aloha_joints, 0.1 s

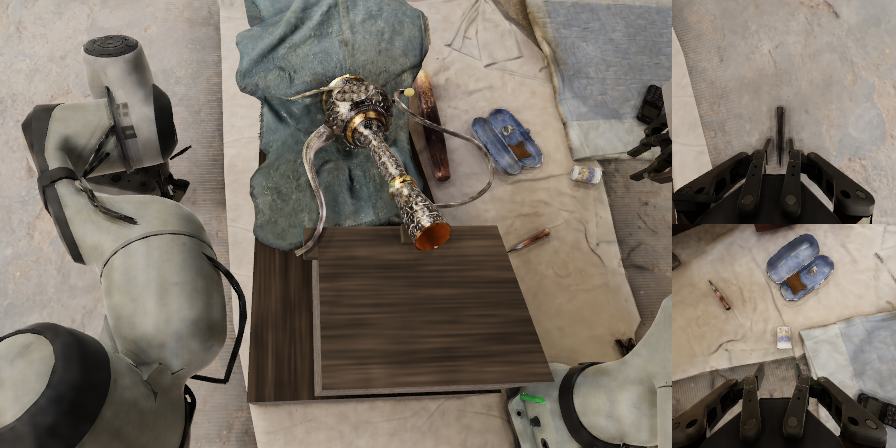R joints 74 -46 -106 -130 -43 129 -82, 440 -693 94, 3 24 -97, 98 -19 -1, 52. L joints 75 -70 -104 -129 -75 101 -149, 378 245 19, -24 6 -97, 23 97 0, 30. Camera -1 -2 885, 37 -10 -92, -4 -100 9
[1.309, -1.229, -1.807, -2.249, -1.310, 1.763, -2.604, 0.34, 1.300, -0.804, -1.853, -2.275, -0.759, 2.253, -1.426, 0.59]

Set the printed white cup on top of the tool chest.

[1.309, -1.229, -1.807, -2.249, -1.310, 1.763, -2.604, 0.34, 1.301, -0.846, -1.859, -2.261, -0.744, 2.260, -1.448, 0.59]
